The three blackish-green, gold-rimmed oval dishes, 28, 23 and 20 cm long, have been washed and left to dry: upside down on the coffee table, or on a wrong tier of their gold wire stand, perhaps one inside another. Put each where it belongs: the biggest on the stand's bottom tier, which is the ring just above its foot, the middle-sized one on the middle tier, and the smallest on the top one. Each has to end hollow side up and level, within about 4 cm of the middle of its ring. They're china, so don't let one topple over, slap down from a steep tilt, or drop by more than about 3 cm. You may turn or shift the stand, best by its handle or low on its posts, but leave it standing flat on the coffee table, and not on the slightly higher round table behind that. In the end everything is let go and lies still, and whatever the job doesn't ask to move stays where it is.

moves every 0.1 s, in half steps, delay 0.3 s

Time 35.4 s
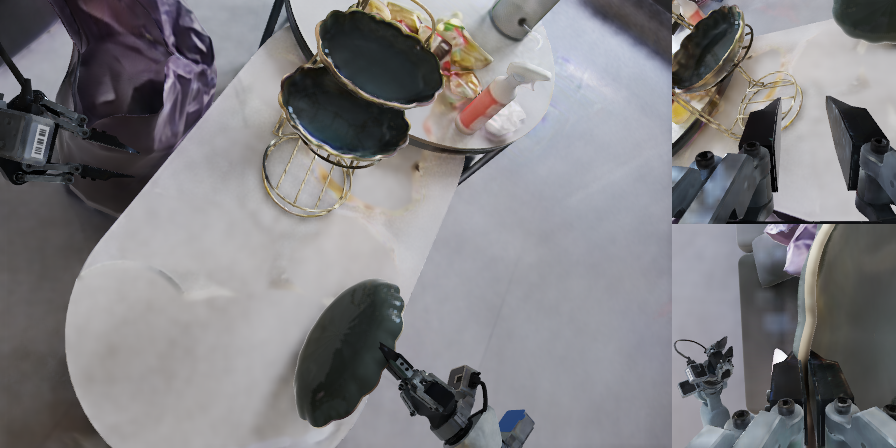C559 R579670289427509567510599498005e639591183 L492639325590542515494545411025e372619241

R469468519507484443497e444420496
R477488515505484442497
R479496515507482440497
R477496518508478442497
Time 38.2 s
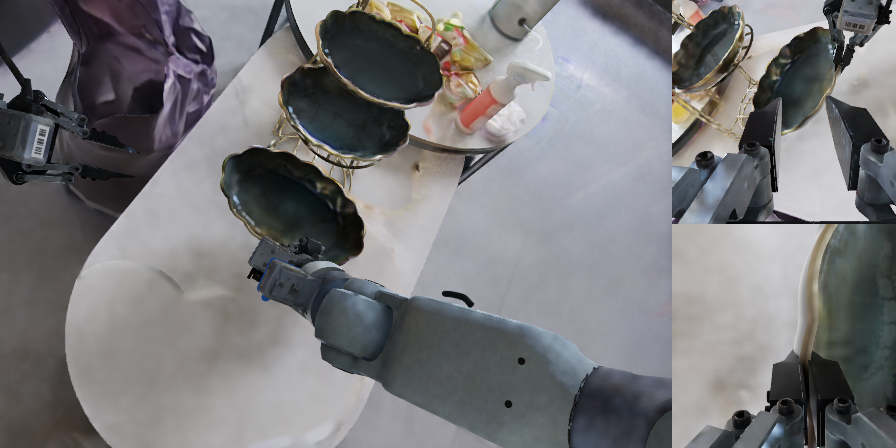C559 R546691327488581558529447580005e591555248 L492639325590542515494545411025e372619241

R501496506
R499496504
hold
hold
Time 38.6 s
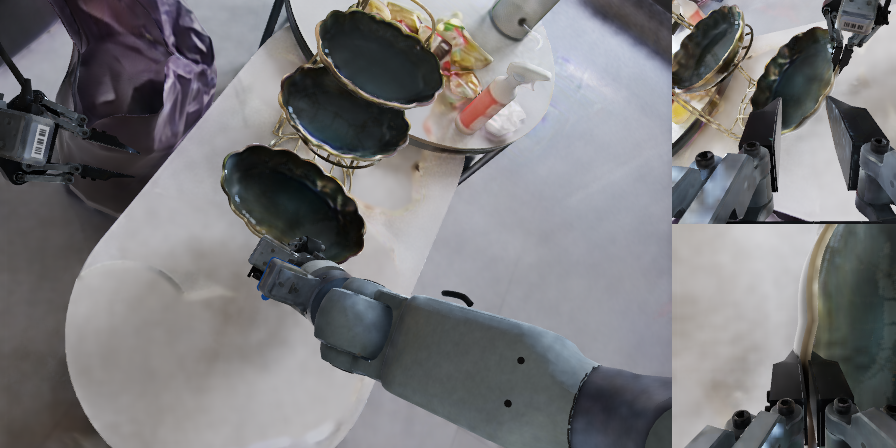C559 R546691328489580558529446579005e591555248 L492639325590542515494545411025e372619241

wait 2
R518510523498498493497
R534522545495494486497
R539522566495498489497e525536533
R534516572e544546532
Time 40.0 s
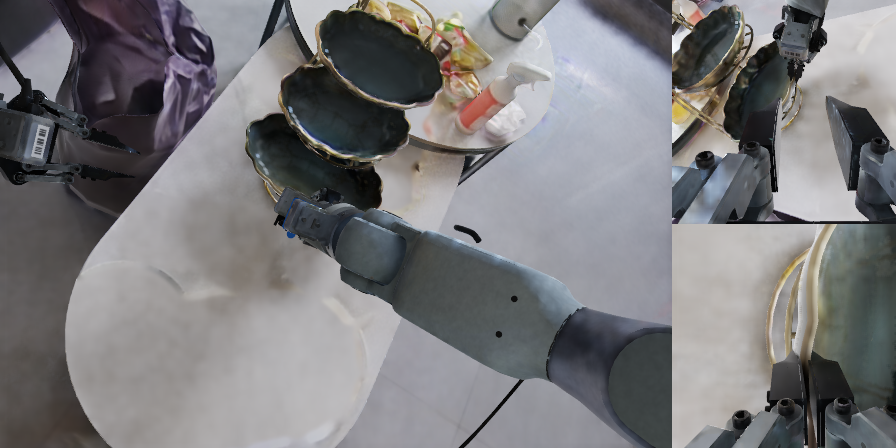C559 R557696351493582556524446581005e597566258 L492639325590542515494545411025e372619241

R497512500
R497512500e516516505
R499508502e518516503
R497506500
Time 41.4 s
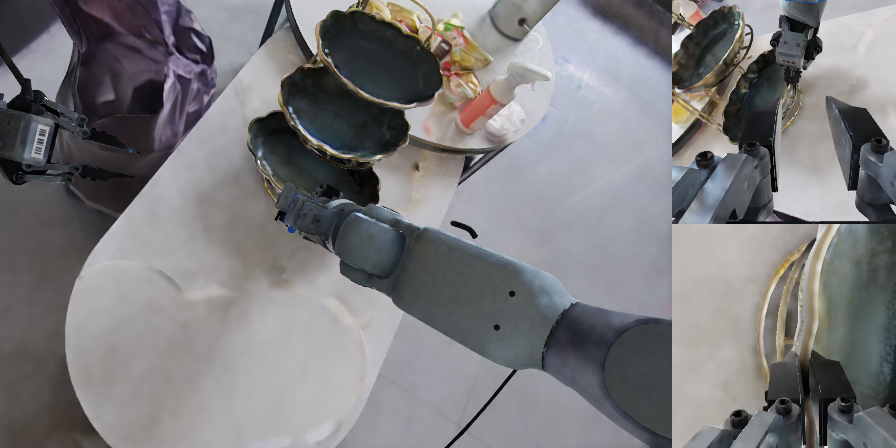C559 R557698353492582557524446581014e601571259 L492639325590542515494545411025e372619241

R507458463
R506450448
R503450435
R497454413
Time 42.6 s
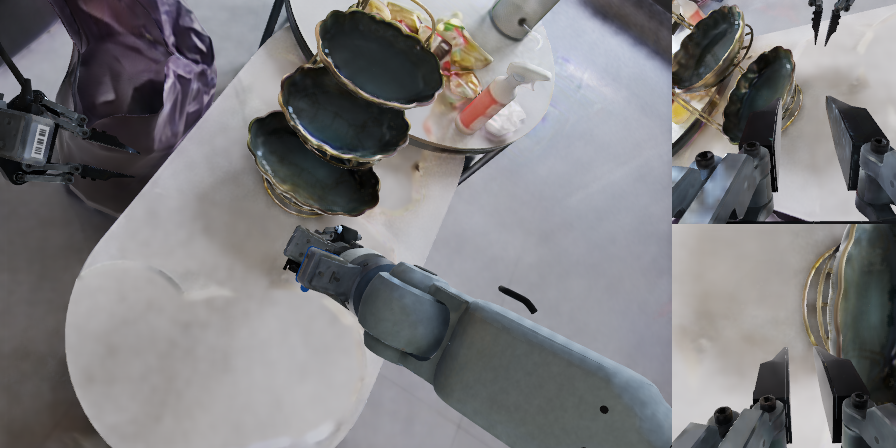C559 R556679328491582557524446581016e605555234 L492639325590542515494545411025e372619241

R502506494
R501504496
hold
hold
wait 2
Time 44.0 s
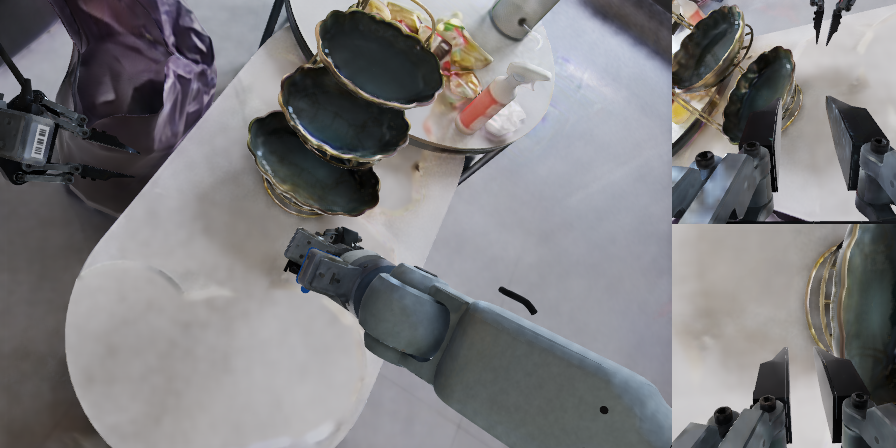C559 R556680327492582557524447581016e605555234 L492639325590542515494545411025e372619241

done
